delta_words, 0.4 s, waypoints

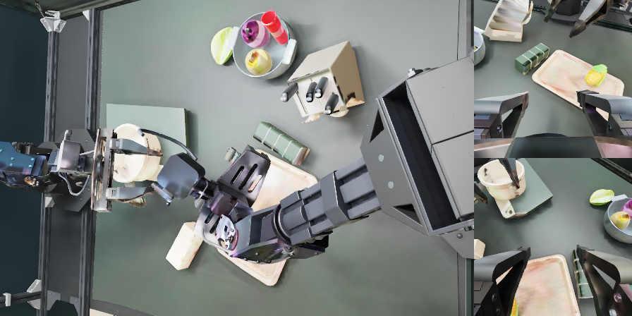R -417 594 26, -63 64 45, 60 3 80, 55. L -569 602 26, 83 55 -2, 8 -16 -98, 55. Camera 746, -55 84 6, 84 55 0

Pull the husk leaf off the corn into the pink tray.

R right 52 down 8 near 145 cw 3 tipright 2 L right 81 down 11 near 56 tipaway 9 cw 24 tipleft 7
